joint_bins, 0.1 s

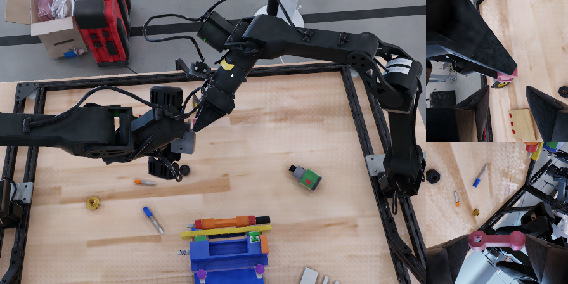R joints -32 116 98 -49 -56 -2, 116 -2 200, -59 62 -52, -66 1 75, 62. L joints 3 97 79 -34 -29 33, 107 28 207, 52 -51 -69, -74 14 -66, 40. Camera -271 -10 904, 44 -3 -90, -8 -100 -1

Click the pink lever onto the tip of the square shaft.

128 128 128 128 128 128 70 129 129 128 130 129 129 128
